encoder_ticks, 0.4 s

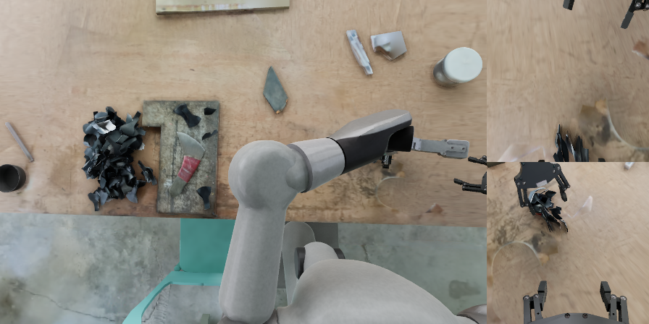R joints -50 57 51 -103 27 17 74, 299 -402 134, 39 58 -71, 82 -57 -3, 69. L joints -94 -10 118 -66 -77 33 -28, 363 -215 73, -6 -45 -89, -99 14 -1, 69. Camera 301 192 855, 4 8 -100, -1 -100 -8
1485,2698,2626,873,2350,2247,2890,69,980,1937,3392,1294,1173,2427,1726,69

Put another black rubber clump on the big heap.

1485,2698,2626,873,2350,2247,2890,69,1056,1924,3350,1344,1253,2448,1713,69
